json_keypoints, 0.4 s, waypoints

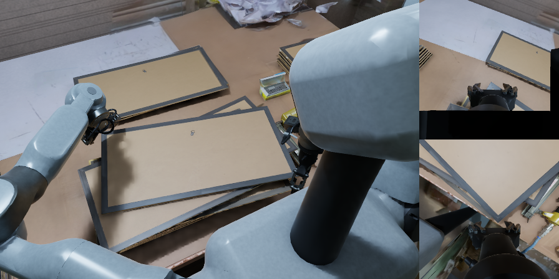R 225 -239 72, -15 6 -99, 53 -84 -14, 89. L 672 235 99, 45 -1 -89, 30 -94 16, 89. Camera -95 219 911, 56 -28 -78, -44 -90 0
{"right": {"points": [243.0, -246.4, 190.6, 196.1, -192.8, 79.6, 254.0, -284.4, 64.8]}, "left": {"points": [617.3, 236.3, 205.6, 688.2, 183.9, 107.6, 655.5, 286.8, 89.9]}}

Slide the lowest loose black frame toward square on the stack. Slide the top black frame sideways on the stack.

{"right": {"points": [252.4, -245.9, 180.9, 216.0, -190.0, 67.1, 263.3, -288.0, 56.4]}, "left": {"points": [612.3, 238.8, 204.3, 682.9, 186.6, 105.9, 651.2, 289.9, 89.1]}}
